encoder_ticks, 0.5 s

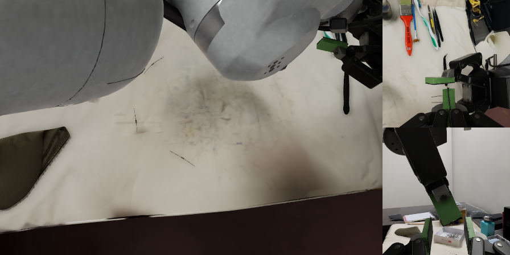R joints 71 -79 -112 -145 25 123 -129, 414 -226 234, 16 95 28, 98 -17 1, 44. L joints -67 8 14 -126 3 167 -50, 414 -236 259, 37 -41 -83, -16 -91 38, 0. Camera -10 -3 841, 39 -2 -92, 0 -100 2
2851,1153,773,398,2337,3444,580,44,1291,2135,2207,610,2082,3947,1478,0

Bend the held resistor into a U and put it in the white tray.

2851,1153,773,398,2337,3442,580,44,1297,2096,2225,572,2082,3933,1486,0
